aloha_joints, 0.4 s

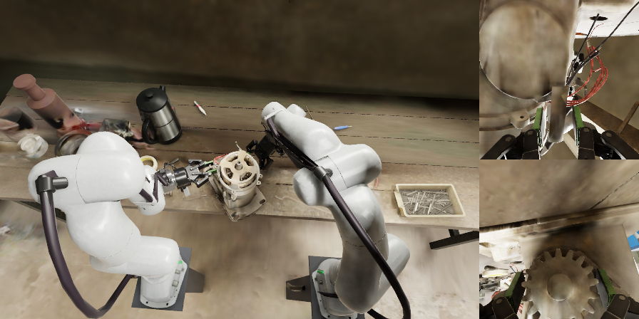R joints 45 38 -25 -105 63 101 45, 446 22 85, -50 57 -65, -82 -56 13, 88. L joints 0 6 11 -163 -104 98 -15, 389 180 167, 43 -89 -13, 89 45 -9, 37. Camera -85 32 1154, 47 3 -88, 6 -100 0
[0.008, 0.112, 0.193, -2.850, -1.808, 1.713, -0.266, 0.43, 0.782, 0.657, -0.443, -1.840, 1.098, 1.762, 0.785, 1.00]

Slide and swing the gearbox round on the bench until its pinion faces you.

[0.010, 0.114, 0.195, -2.850, -1.806, 1.703, -0.269, 0.00, 0.778, 0.657, -0.441, -1.840, 1.098, 1.763, 0.784, 0.54]
